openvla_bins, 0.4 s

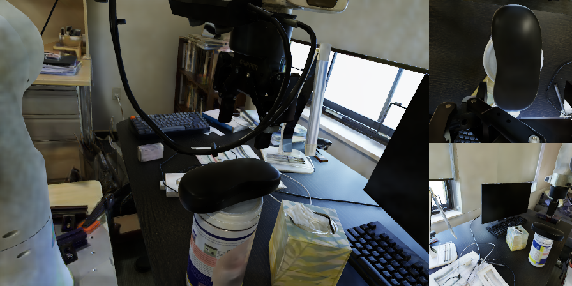R 39 -12 404, -13 90 42, -50 -43 76, 88. Camera 467, 13 -89 -43

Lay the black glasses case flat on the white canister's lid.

128 128 128 128 128 128 254
